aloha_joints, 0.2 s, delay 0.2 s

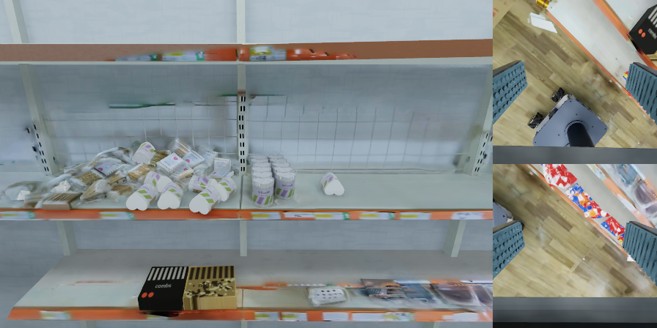R joints 55 5 -103 102 125 -19, 354 -494 49, 31 -1 -95, 61 -77 21, 84. L joints -57 4 -103 77 -127 116, 357 496 42, 31 1 -95, 64 -74 20, 84. Torso joints 54. Base. Camera 93 0 318, 95 -1 -30, -1 -100 0
[-0.991, 0.071, -1.799, 1.344, -2.215, 2.032, 1.00, 0.965, 0.083, -1.791, 1.785, 2.185, -0.326, 1.00, 0.054, 0.000, 0.000, 0.000]

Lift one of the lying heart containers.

[-0.991, 0.071, -1.799, 1.344, -2.215, 2.032, 1.00, 0.965, 0.083, -1.791, 1.785, 2.185, -0.326, 1.00, 0.054, 0.020, -0.004, -0.002]
